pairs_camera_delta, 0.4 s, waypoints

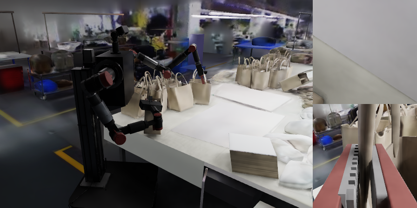R -69 -28 1675, -26 -34 90, 94 11 32, 6. L 388 -189 1925, 31 91 27, -12 32 -94, 70. Camera 821, 0 -94 -34

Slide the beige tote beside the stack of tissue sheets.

R: position x=+12 y=+8 z=+7 rotation rx=-0.2 ry=+16.6 rz=+6.1 grip=-6 | L: position x=+0 y=+0 z=+0 rotation rx=+0.3 ry=+0.0 rz=+0.0
